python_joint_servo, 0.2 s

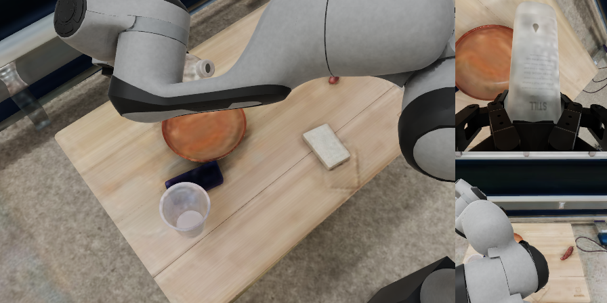R joints 7 40 22 -74 -43 97 -46, 690 159 228, 7 -51 -86, 60 -66 44, 56. Camera 213 420 890, 37 -29 -89, -64 -77 -2
arm.servo_j([0.126, 0.692, 0.388, -1.288, -0.756, 1.694, -0.809])
arm.gripper.move(0.056)

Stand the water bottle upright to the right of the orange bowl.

arm.servo_j([0.118, 0.739, 0.349, -1.227, -0.827, 1.537, -1.166])
arm.gripper.move(0.017)
